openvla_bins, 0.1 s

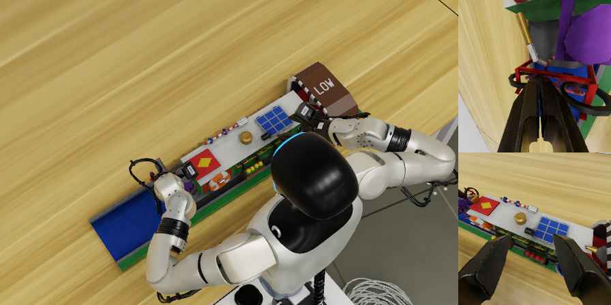R 131 -57 1577, -72 -10 69, 50 -76 41, 50. L -147 74 1604, -14 1 99, 54 84 6, 0. Camera 1554, 0 -47 -88

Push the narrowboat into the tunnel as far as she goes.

128 128 128 128 128 128 160 129 127 128 128 128 128 0
